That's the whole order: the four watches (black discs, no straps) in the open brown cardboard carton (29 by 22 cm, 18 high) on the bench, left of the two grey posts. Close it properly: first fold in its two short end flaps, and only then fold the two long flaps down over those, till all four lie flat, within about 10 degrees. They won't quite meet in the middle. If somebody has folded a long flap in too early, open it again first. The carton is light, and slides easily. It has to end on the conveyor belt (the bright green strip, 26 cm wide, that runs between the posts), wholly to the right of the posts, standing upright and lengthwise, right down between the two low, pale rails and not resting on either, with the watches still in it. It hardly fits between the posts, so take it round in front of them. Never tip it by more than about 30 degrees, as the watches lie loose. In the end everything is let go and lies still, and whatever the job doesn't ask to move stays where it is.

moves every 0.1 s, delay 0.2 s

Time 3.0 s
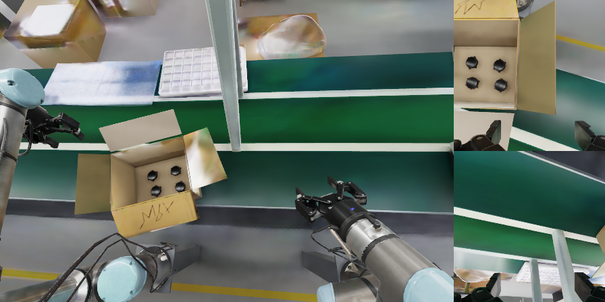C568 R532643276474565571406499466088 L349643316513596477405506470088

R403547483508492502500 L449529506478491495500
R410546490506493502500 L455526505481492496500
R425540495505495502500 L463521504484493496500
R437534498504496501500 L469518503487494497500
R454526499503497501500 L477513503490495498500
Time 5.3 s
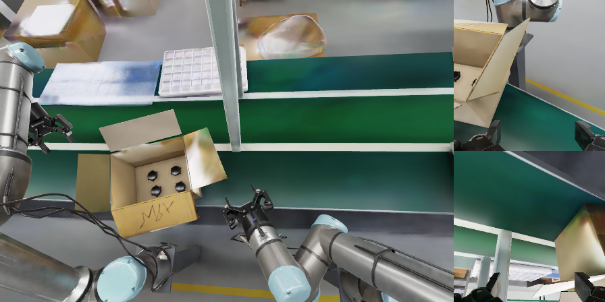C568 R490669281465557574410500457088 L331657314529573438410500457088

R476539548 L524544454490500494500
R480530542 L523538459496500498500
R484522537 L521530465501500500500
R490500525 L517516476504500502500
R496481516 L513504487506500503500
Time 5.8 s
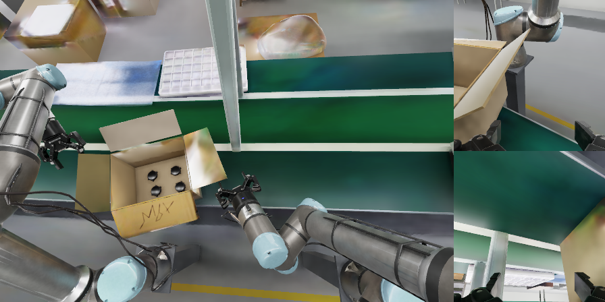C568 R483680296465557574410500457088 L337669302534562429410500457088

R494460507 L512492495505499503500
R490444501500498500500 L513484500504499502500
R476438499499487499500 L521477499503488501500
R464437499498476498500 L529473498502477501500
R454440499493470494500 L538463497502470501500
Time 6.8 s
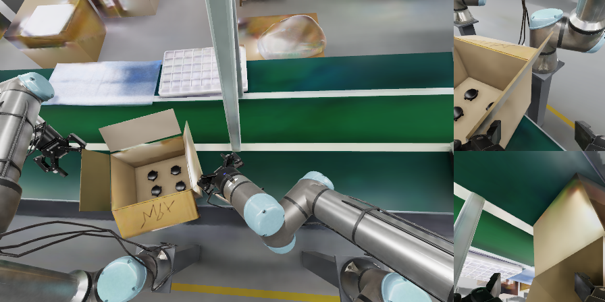C568 R465655301448567553429500430088 L353657297551568448429500430088

R422501513496469495500 L573500483503469504500
R422515513497470495500 L573512483503470505500
R428531512498472495500 L566526485503473504500
R434543511498474496500 L560536486502476504500
R448550507499480497500 L549543490501479503500
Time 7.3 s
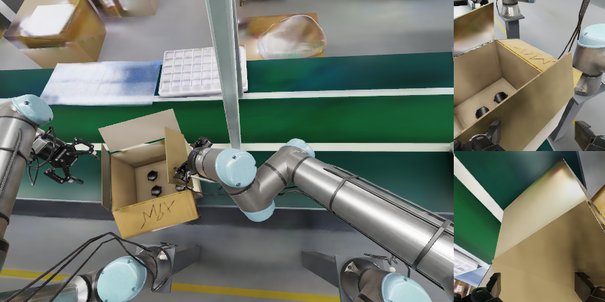C568 R442653305438572531455500411088 L374656292562572469456499410088

R460553504499486498500 L539546493501482502500
R479543500499491499500 L524538497500484500500
R494532498500495501500 L512529500500486499500
R511517498500496501500 L498514502500487498500
R524506498500496501500 L487503502500487498500
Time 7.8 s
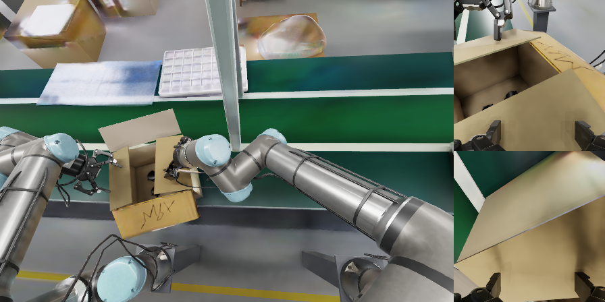C568 R429667307436574520471500404088 L386668289565574482475499403088

R544495498500494501460 L471490505500485499460
R559484496500492501460 L458482507500482499460
R571482490500492501460 L446480514501478499460
R578483485500492501490 L439481518501475499490
R571487481500494502460 L441486520501475498460
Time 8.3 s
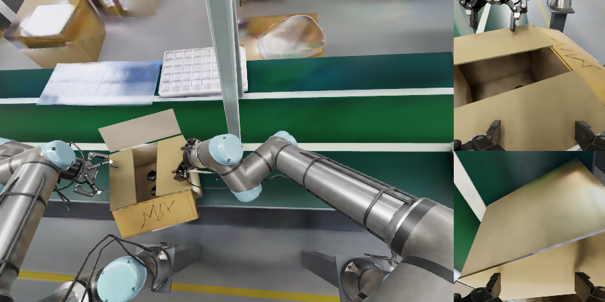C568 R442666306434573515477500403067 L377666291568573495493500400070

R562492480500495502460 L446491521500477498460
R546495483500497502460 L459494517500483498460
R532498486500498501460 L471497513500487499460
R520499491500499500464 L482498508500492499460
R511499494500500500478 L490499505501496500470
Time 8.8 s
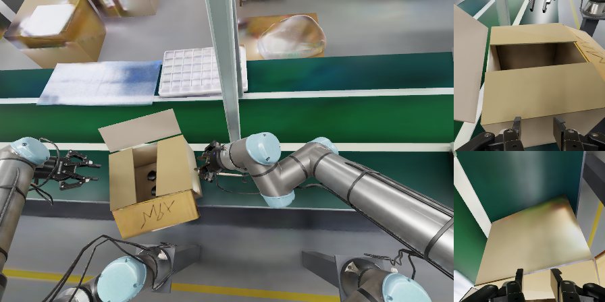C568 R458663301432572512482500402023 L363663297569572509513499401030

R506500497500500500491 L495499503501498500485
R503500498500500500493 L498499502501499500492
R502500499 L499499501500500500495
hold
hold
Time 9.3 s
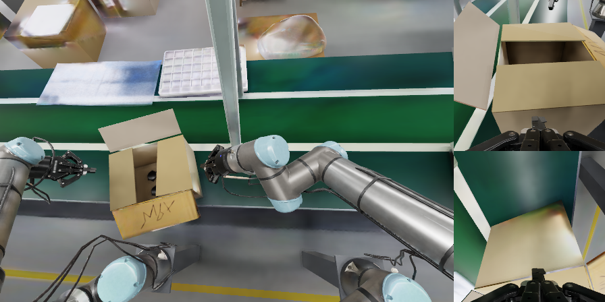C568 R461663299432572512482499402001 L361663298569572511517500401000

hold
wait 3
R502501493500498501500 L498497508
R504502485500496503500 L495492517
R509504467500490506500 L488484537
R513507451500486508500 L483476555
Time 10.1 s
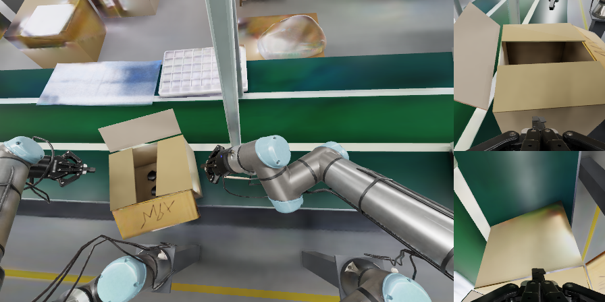C568 R461663298431572512483499402001 L361663299569572511516500401000

R516511436500481511500 L477472572
R518515426500479513500 L474470584500501499500
R514526422500478513500 L473474587501501498500
R510536420500477514500 L474479588501501496500
R493541436500483510500 L493499569502501491500
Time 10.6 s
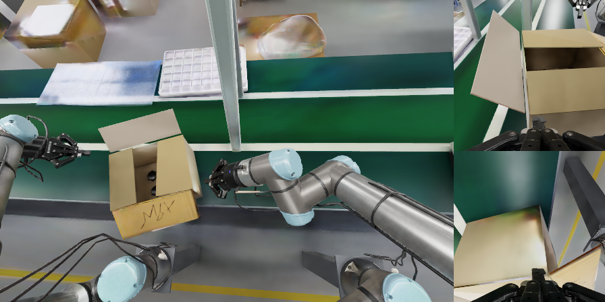C568 R465667281424565499500499400001 L355655318569572511516499401000

R478543453500488507500 L512518550503501485500
R465541468500493504500 L529532533503500487500
R458539479500497502500 L539539522502500490500
R455536484 L544540514501500494500
R454534488 L546539510500500497500
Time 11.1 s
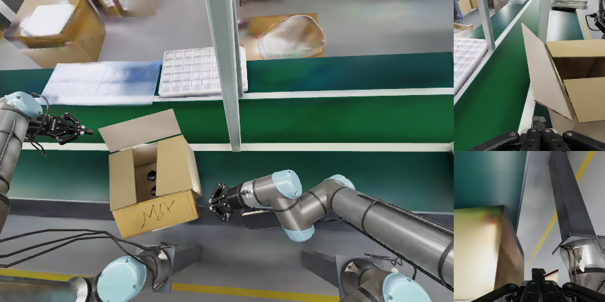C568 R460678266419558488515500401001 L357658335576564511515500401000

R468515486 L534527505500500502500
R481497484 L522515502499500506500
R492474484 L512503498499500507500
R499457485 L506495496499500506500
R500441494 L504490494500500504500
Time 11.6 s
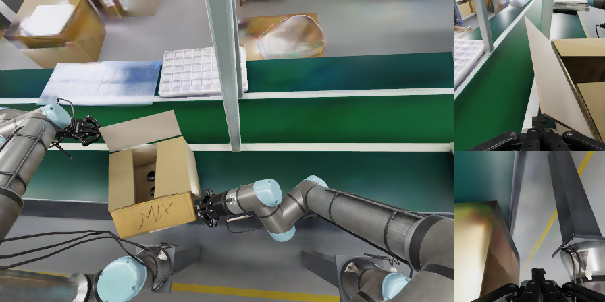C568 R450684262419558488515500401001 L367667337576564511515500401000

R498432502 L503488493
R495431515500501497500 L505480488
R492432525501503495500 L506474483500501501500
R488439534502506490500 L510465473499502501500
R486446540502510485500 L513457464499503502500
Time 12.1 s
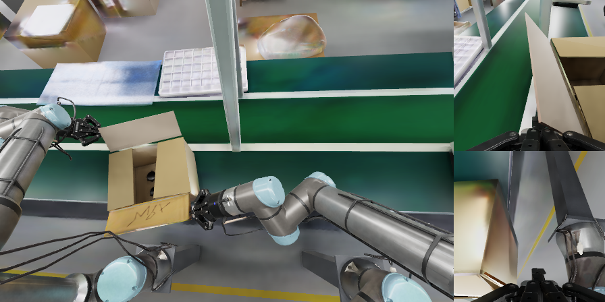C568 R449666262420558488514500401001 L368663335573567511514500401000

R482457548502514485500 L518460453499503503500
R479465554501517487500 L522465444499502505500
R475482559501518490500 L527482439499500505500
R471498561500519492500 L530497436499498505500
R469518557500520495500 L531516442500496504500
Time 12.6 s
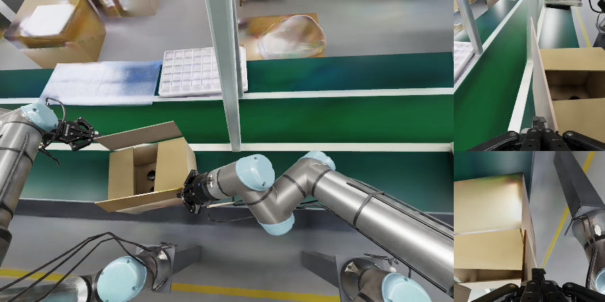C568 R445652276427569499502500400001 L373652322572569508512500401000

R468532552500521497500 L531530448500494503500
R472538539500518499500 L527539460500492502500
R476539528500515500500 L523544471500490500500
R486530518500510501500 L514539481501490499500
R494522511500506503500 L506531488501491497500
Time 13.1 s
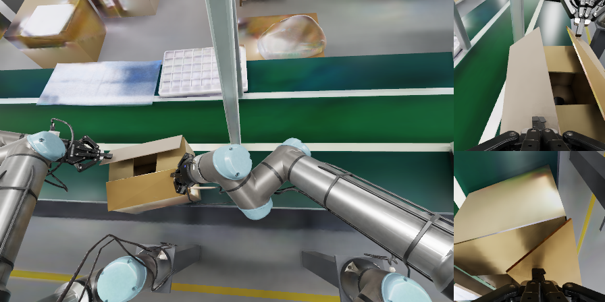C568 R436660292432572513481500402001 L381660306568572513518500402000

R505513508500503503500 L495520491501493497500
R513508507 L487511492501495497500
R522495515499501495500 L478494485500497501500
R528484522498501489500 L471480478498499506500
R539484531497500483500 L463480466496499514500
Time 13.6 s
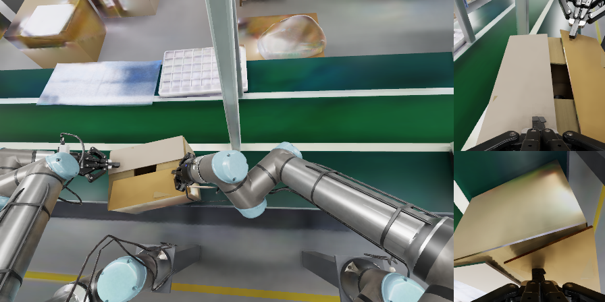C568 R437664295431570516477500403001 L380666303569570518525500403000

R547489539496500480500 L456484456494500521500
R547498537497500482500 L459493456493500523500
R543505534497500484500 L462500458493500523500
R532506525498500489500 L472502469495500519500
R523506517499500493500 L480503478496499514500
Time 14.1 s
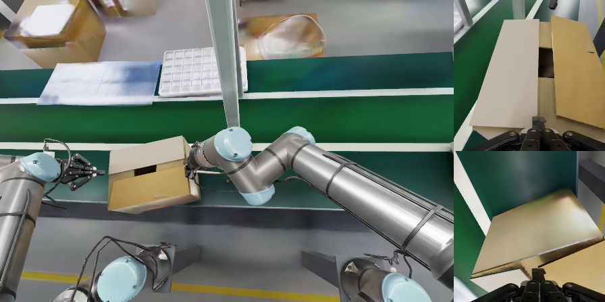C568 R450661305445583513477500403001 L368662292554583514525500403000

R514504510499500496500 L488503486498499509500
R508502506 L494502492499499505500
R504501503 L497501496
R501500502 L499501498
hold
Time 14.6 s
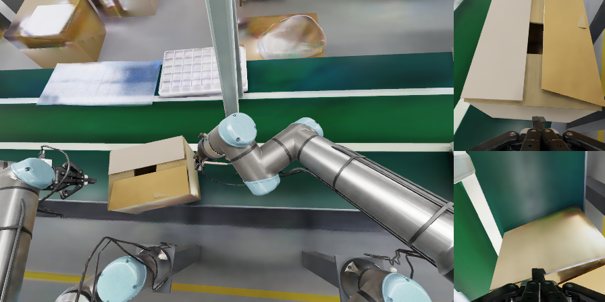C568 R455663308449585512477500403001 L364662287546588512525500403000

hold
hold
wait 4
R500512496500492503500 L500510503500502500500
R500522493500485506500 L499521505500504500500
R496536489501478508500 L499535507500506500500
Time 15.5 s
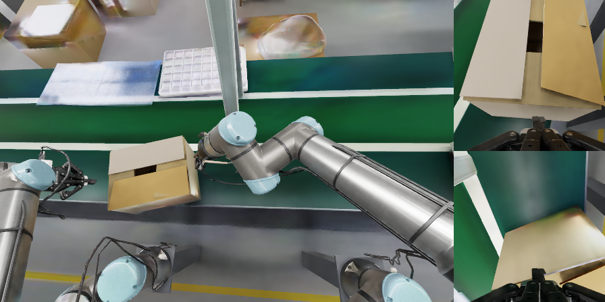C568 R455663308448585511479500402001 L364663287545588512525500403000

R493546487501475509500 L500545508500506500500
R489545488501480508500 L504546508500505500500
R485542489501486506500 L509543507500504500500
R483532491500492504500 L513533506
R482524493500495502500 L516524505
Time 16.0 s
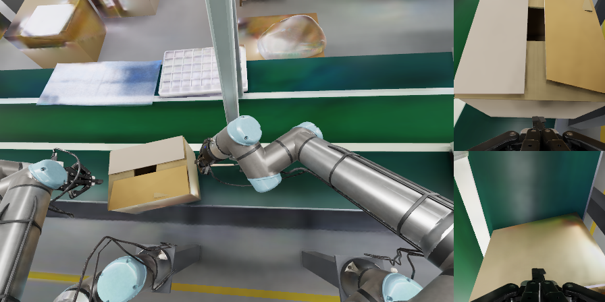C568 R452675305441581500499500400001 L365675290546588510520500402000

R483515494 L516515504
R485509495 L514509503
R488504497 L512505503
R490502497 L510502502
R493501498 L507501502
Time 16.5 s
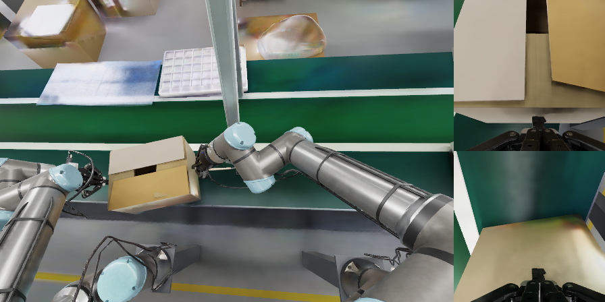C568 R448680303440580498502500400001 L369679290546588509519500402000

R496500499 L505501501
R497500500 L503500501
hold
hold
hold
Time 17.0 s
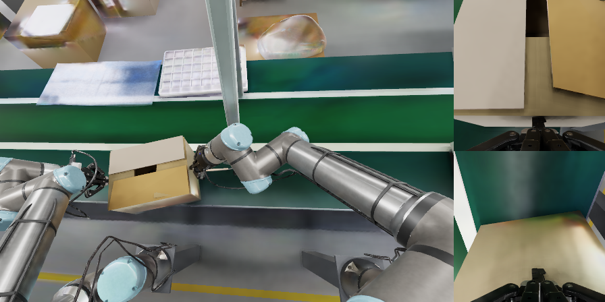C568 R446680303440580498502500400001 L370680291546589509519500402000

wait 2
R499492498 L502493500
R498485498 L502486500
R498478498 L502479500
R498472498 L502474501
R498474498 L502477501
R498478498 L502480501
R498484498 L502487501
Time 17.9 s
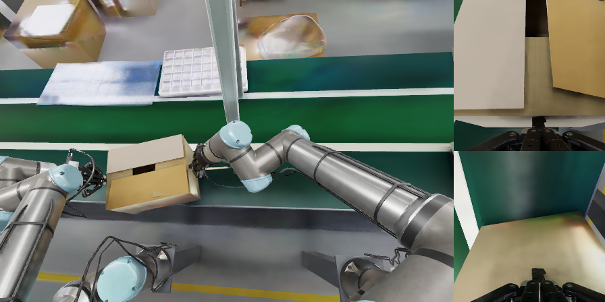C568 R447676304440580498502500400001 L370675291545589509519500402000

R498489498 L502491501
R498492498 L502495501
R498494498 L502497501
R498495498 L502498501
R498496498 L502498501
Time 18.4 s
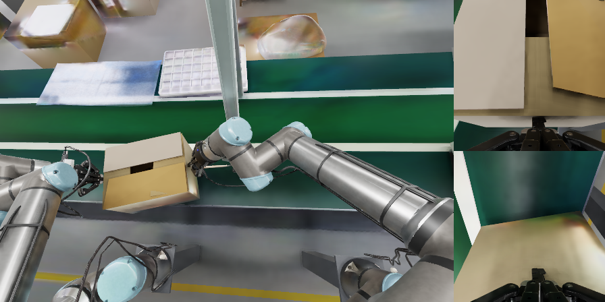C568 R447673304440580498502499400001 L370672291545589509519500402000

R498496498 L502498501
R498496498 L502498501
R502496496500502501500 L505498504500502499500
R506496493500504501500 L508498507500504499500
R515495487500509501500 L515498514500509499500
R523495482500513501500 L521498520500514499500
R535495476500518501500 L534497527500519499500
R545494471501522501500 L545497532499522499500
R563495477501518501500 L566497527499518499500
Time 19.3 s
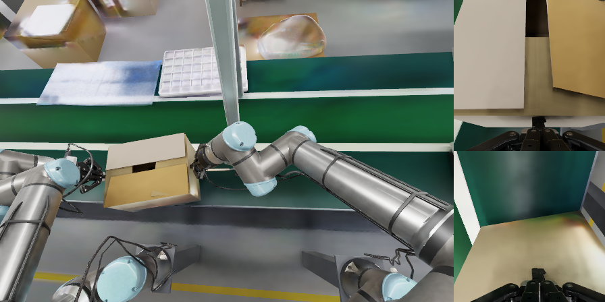C568 R451672301441580503494499400001 L374672294546589506512500401000

R578495483501513501500 L583498520499513499500
R591496491501507501500 L597499512500508499500
R599497495500503501500 L605499506500504499500
R603497497 L609499502
R604498497 L611499500
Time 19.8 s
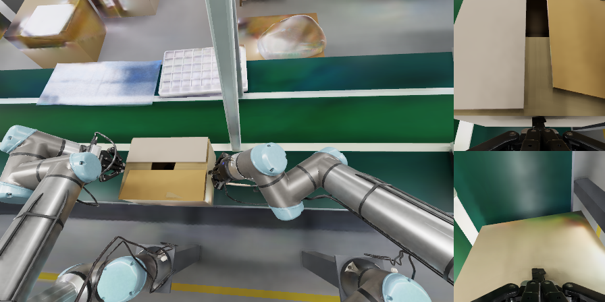C568 R473672295442580513478500402001 L395671300546589498497500400000

R605498498 L612498498
R605498498 L612498497
R604498498 L612498497500499499500
R604498497500499501500 L612498497
R604499497 L612498497
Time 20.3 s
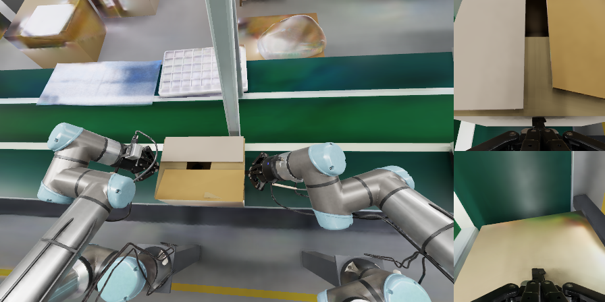C568 R505671294442581513478500402001 L428671299546589498496500400000

R604499497500498501500 L612498496
R604499498 L612499496
R604498498 L612499496500499499500
R605498499501498502500 L612498497
R605498499 L612497498
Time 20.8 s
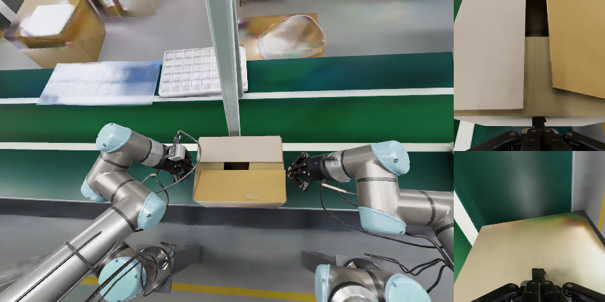C568 R538671293442581512479499402001 L460672298546589498497499400000

R606498500 L613497498500498499500
R606498501501498501500 L612497498
R606498505500497501500 L612497500501498499500
R606498509500496501500 L612497502501497499500
R606499516500496501500 L611498507501496499500
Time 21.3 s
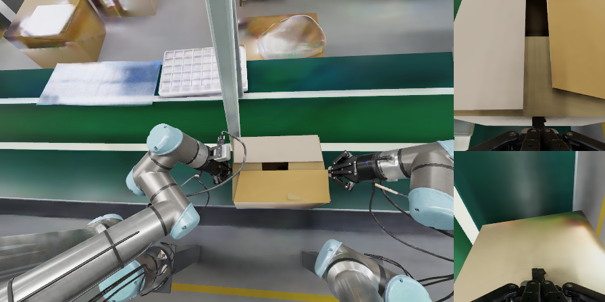C568 R570671293442580511481500402001 L493672296546589499499499400000

R605499521500495501500 L610498511500495499500
R604500528500495501500 L609498517500495499500
R603500533500495501500 L608498522500495499500
R600501539500496501500 L606498530500496499500
R598501544500497501500 L604498537
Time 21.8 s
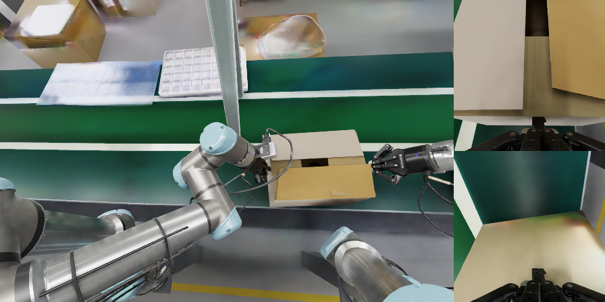C568 R602671298441580509486500401001 L525672298546589501504500400000

R593501551 L598499548
R588501557 L593499557500501499500
R580501565500501501500 L585499568
R574502571 L578500577500503499500
R563502578500503501500 L568500586500503499500
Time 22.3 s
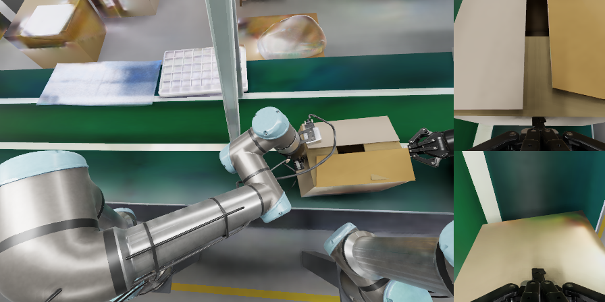C568 R634671314441580507488500401001 L557671313546589502506500400000

R554502583500503501500 L559500592500504499500
R543503587500504501500 L548501597500504499500
R535503589499504501500 L540502600500505499500
R526504586499505501500 L531503598500505499500
R519505583499505501500 L525504595500505500500
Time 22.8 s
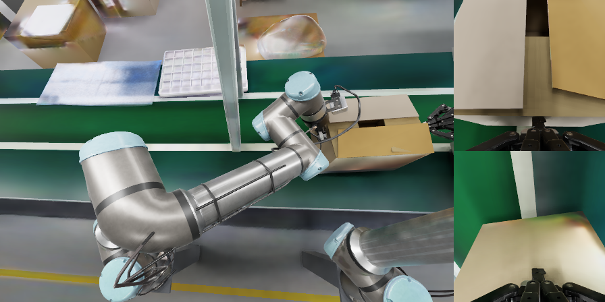C568 R653671338441580509484500401001 L575672340546589501502500400000

R512505574500505501500 L518504585500505500500
R507505566500504501500 L513504576500505500500
R503504555500503501500 L509504562500504499500
R500503545 L507503551500503499500
R498502533500502501500 L505503537
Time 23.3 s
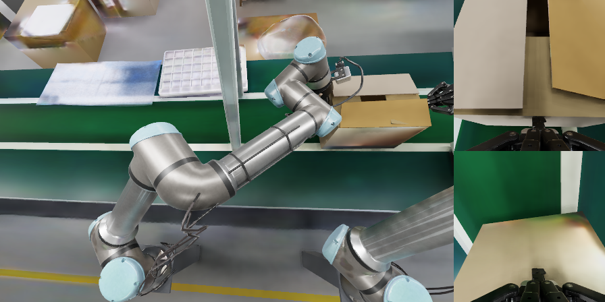C568 R658673358442580512480500402001 L581673364546589499498500400000

R496501523 L504502526
R496501515 L503501515
R495500509 L503500508
R496500505 L503500503
R496500503 L503500500
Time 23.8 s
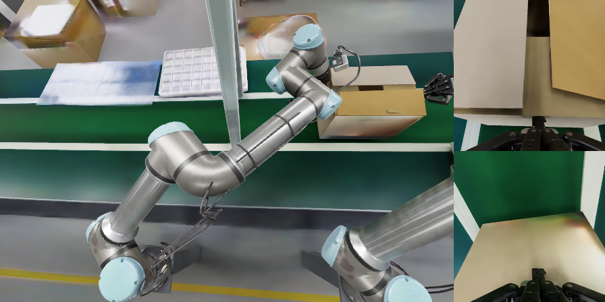C568 R659673366442580513478500402001 L582674373546589498497500400000

R496499502 L503500499
R496499501 L503499498
R496499501 L503499498
R496499501 L503499498
R496506503 L502506498
R496512505500498501500 L502512497500499500500
R496516505 L502516497
R497518504 L502517497
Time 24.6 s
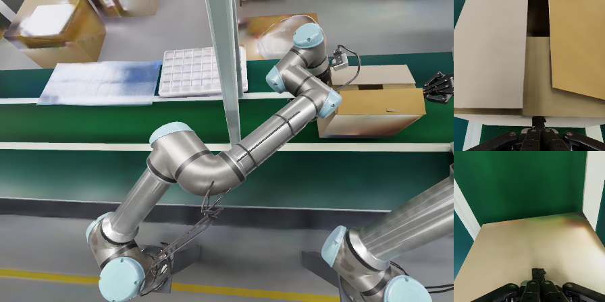C568 R659674367442580513478500402001 L582675374546589498497500400000

R497517503 L503514498
R498516502 L503512498
R498514501 L502510498
R498512500 L502509498
R497509500 L502507498
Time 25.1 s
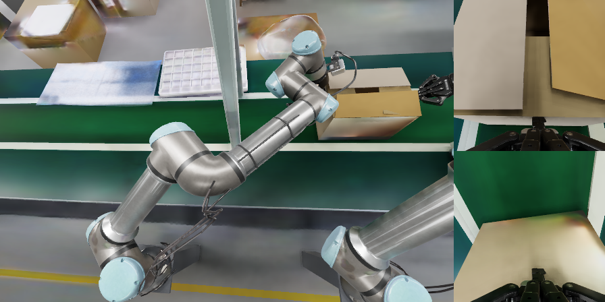C568 R659679368441580512480500402001 L582680373546589499498500400000

R497506500 L502504498
R497504500 L502502499
R497502499 L502500499
R497502499 L502500499
R497501499 L502500499
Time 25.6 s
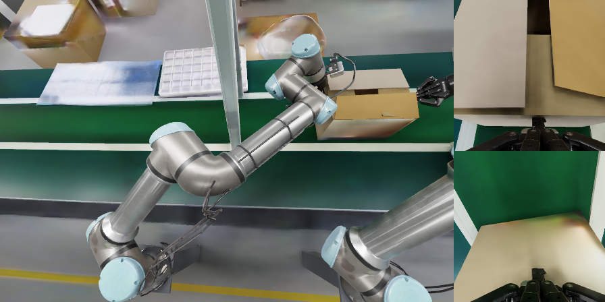C568 R659681368442580512480500402001 L582681373546589499498500400000

R497501499 L502500499
R497501499 L502500499
R504500499500500501540 L494499499500500499540
R512500499500500501540 L487499498500500499540
R517486490500500501540 L481485489500500499540
R522472481500500500540 L477470481500500500540
R518456463500500500540 L481454465500500500540
R512443449500500500540 L487443450500500500540
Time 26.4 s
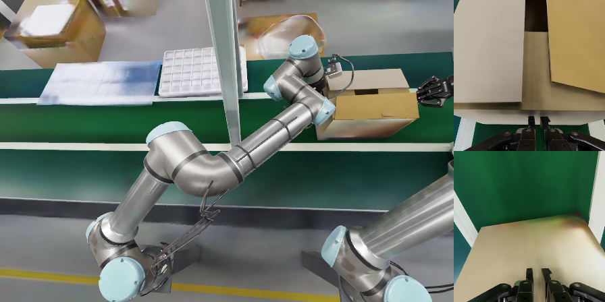C568 R662680367441580512480500402028 L579680372547588499498500400025

R507437435500500500540 L493438436500500500540
R502436425500500500540 L496437426500500500540
R499442420500500500536 L498442422500500500540
R497448419500500500522 L500448420500500500530
R496459427500500500509 L501459428500500500515
